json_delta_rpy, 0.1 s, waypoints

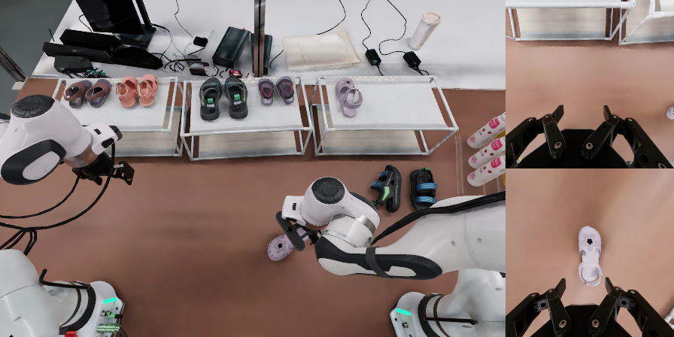R 240 -157 103, -2 1 -100, 83 55 -1, 84. L 335 438 253, 0 0 -100, 4 -100 0, 83. Camera 6 6 1012, 46 2 -89, 3 -100 0

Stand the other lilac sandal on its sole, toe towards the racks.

{"right": {"position": {"x": 8.4, "y": 1.6, "z": -2.0}, "rotation": {"roll": -0.7, "pitch": -1.1, "yaw": -0.8}}, "left": {"position": {"x": 0.1, "y": 0.2, "z": 0.0}, "rotation": {"roll": 0.4, "pitch": 0.0, "yaw": -0.3}, "grip": 0.98}}
